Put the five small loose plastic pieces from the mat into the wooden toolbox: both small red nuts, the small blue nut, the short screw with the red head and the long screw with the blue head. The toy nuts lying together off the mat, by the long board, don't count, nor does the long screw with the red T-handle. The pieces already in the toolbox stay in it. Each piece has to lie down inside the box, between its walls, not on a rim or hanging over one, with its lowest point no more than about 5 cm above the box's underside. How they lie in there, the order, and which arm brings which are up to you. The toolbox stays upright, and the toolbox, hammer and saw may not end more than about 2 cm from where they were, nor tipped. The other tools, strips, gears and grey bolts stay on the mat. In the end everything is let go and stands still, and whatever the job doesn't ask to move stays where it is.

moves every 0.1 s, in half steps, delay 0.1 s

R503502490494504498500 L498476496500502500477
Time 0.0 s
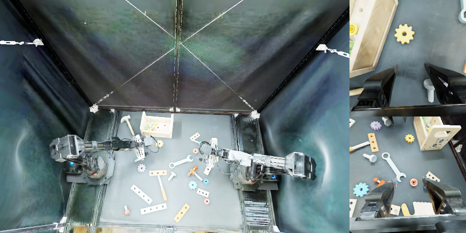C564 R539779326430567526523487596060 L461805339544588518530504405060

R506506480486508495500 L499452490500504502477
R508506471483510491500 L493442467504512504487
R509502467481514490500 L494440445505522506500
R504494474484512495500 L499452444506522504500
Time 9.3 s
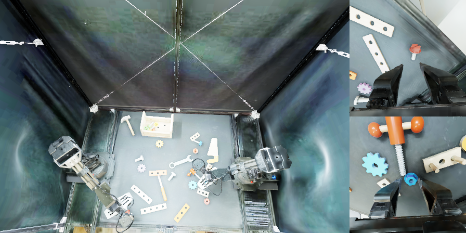C564 R553810287494600499577505564031 L434798253509599490421501438037

R500502502500500498478
R500502502500500498478
R500502502500500500478
R500490500
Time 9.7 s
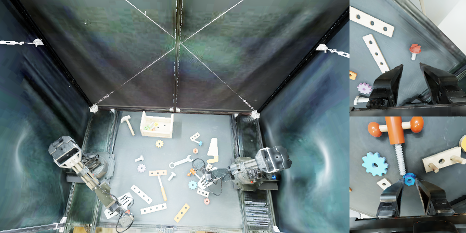C564 R553810287494600499577505564024 L434798253509599490421501438037

R500478502
R498452502
R492430503
R472412520502504504490
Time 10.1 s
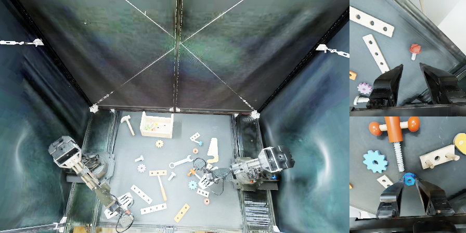C564 R554805288495600500577504564024 L434798253509599490421501438037

R457406539503508508490
R445426558505510510490
R441448565505512510490
R436462567505512510490
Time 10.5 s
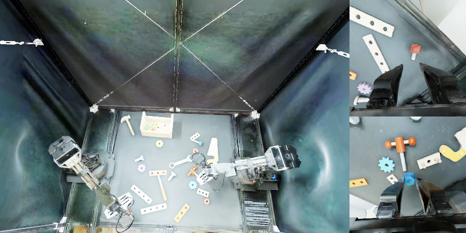C564 R549792294492600502579505561024 L434798253509599490421501438037

R452474550503508508490
R450476550503508508490
R445476556503510510490
R438472567505510510490
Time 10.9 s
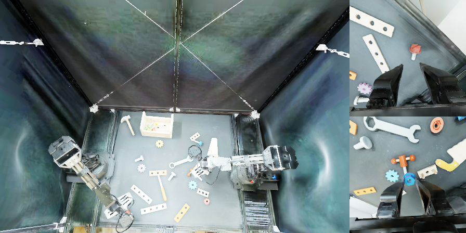C564 R541788302488599504582507557024 L434798253509599490421501438037

R451476554503508510490
R449474554503508510490
R443474558503510510490
R436470567505512512490
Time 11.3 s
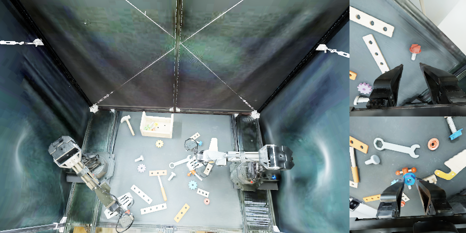C564 R533785311484598507584510553024 L434798253509599490421501438037

R451474554505508510490
R451472554505508510490
R443470560503508512490
R438468571505510512490
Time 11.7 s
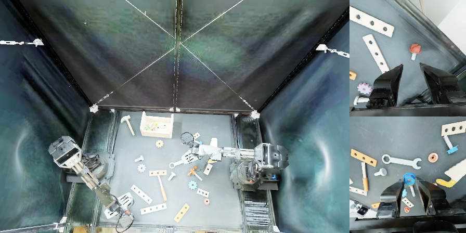C564 R526782319480598509586513549024 L434798253509599490421501438037

R453474556503510510490
R451472556503508510490
R447470560503508512490
R440466569505510514490
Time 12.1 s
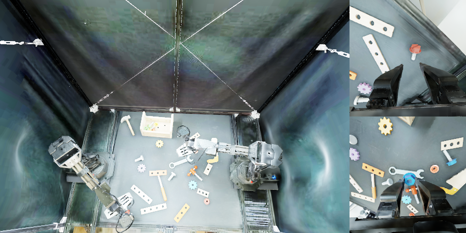C564 R518779328476596512588516545024 L434798253509599490421501438037

R453470556503510510490
R453470558503508512490
R447468562505508512490
R442464574505510514490
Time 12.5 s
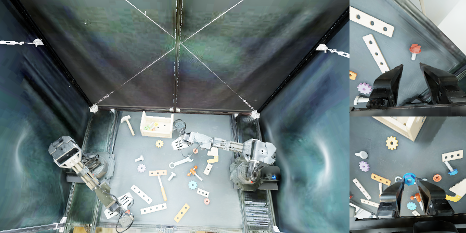C564 R510776337472595514589520541024 L434798253509599490421501438037

R453466558505508512490
R455468559503510512490
R449466564503510514490
R442464572503510514490
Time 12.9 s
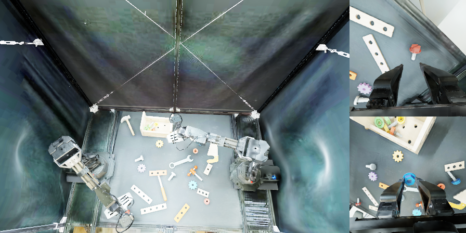C564 R502773345468593517590524537024 L434798253509599490421501438037

R457468559503510512490
R455470559503508512490
R449470564505510514490
R442468574505512516490
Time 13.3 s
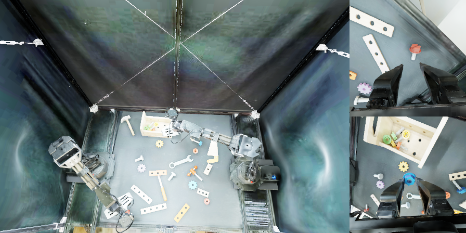C564 R494771354465592519590528534024 L434798253509599490421501438037

R457468561505510514490
R457470563503508514490
R450470568503510516490
R446470576505510516490
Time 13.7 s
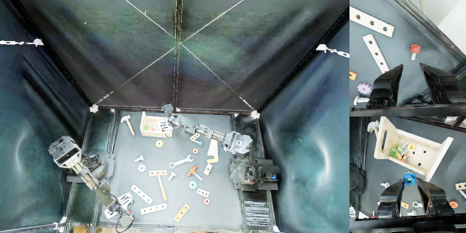C564 R486770363461589522590532530024 L434798253509599490421501438037

R461470563505510514490
R463476555503508514490
R464482551503508514490
R468484552503508514490
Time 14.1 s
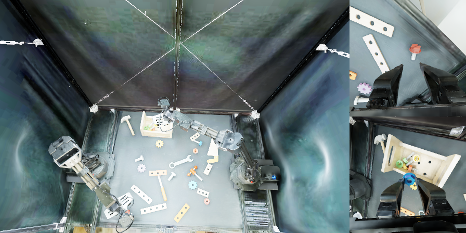C564 R478771372457587524589537526024 L434798253509599490421501438037

R479480540503506510490
R485480533505504510490
R488484527503504510490
R490486525503504510490
